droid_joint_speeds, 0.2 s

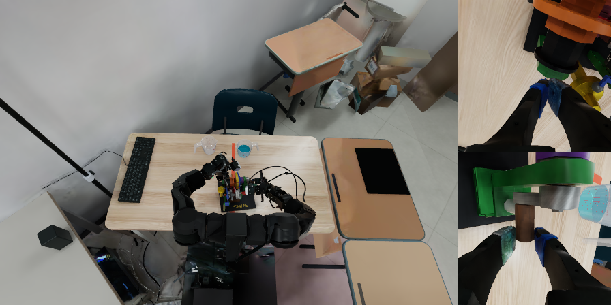R joints 28 36 -67 63 -23 9 4, 344 -109 57, 57 44 -69, 73 11 67, 16. L joints -57 -16 74 63 -53 -20 78, 328 63 119, 2 -1 -100, -91 -43 -1, 0. Camera -172 31 1268, 50 0 -87, 3 -100 2

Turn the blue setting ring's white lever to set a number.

[-0.05, 0.06, 0.01, 0.13, 0.02, -0.02, -0.06, 1.00, 0.00, 0.01, 0.00, -0.01, 0.00, 0.00, 0.00, 1.00]
